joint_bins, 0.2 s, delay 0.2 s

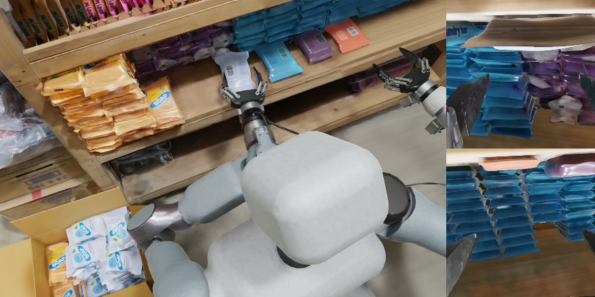R joints -149 55 107 117 -97 -8 33, 320 -546 655, 99 10 -1, -10 99 1, 101. L joints 18 -87 43 -116 128 -29 79, 492 -177 627, 95 -30 -5, 30 95 0, 83. Camera -57 180 1458, 39 -22 -90, -49 -87 0

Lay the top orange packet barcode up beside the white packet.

128 128 128 128 128 128 128 255 131 155 124 104 124 137 108 210
